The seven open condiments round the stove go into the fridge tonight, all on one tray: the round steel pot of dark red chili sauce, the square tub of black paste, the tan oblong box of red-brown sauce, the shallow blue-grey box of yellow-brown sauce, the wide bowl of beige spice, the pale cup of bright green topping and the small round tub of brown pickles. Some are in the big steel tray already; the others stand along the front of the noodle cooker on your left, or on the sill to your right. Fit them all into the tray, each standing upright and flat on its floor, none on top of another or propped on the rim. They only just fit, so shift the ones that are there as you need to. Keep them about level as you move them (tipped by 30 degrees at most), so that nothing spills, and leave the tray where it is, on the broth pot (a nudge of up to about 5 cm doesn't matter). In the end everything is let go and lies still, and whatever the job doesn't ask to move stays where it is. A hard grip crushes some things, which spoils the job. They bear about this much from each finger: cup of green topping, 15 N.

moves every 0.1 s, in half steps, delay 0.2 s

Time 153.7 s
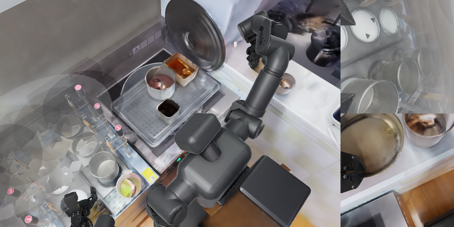C561 R616772479522597507408523468003e598667413 L390796316467557575593505537108e486783243

R501492506
R502492504
R501492506
R502496504
R502498504
hold
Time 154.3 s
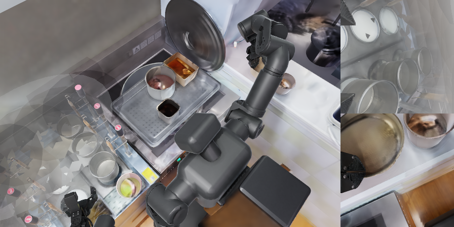C561 R616771479522597508408523468003e597667413 L390796316467557575593505537108e486783243

hold
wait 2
R486500496499496502498e499498497
R451500487498486503498e496488488
R403500472498472506498e493476474
R369496458500460507498e492466461
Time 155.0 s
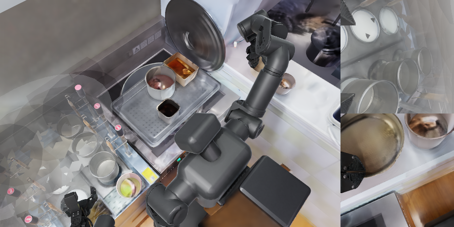C561 R613771478521597508410523464003e597665411 L390796316467557575593505537108e486783243

R355492437498452506498e491460453
R359490423501448503498e492460447
R379490415503448499498e494462443
R404490417502454497498e497468447
R434492430502464497498e497476457
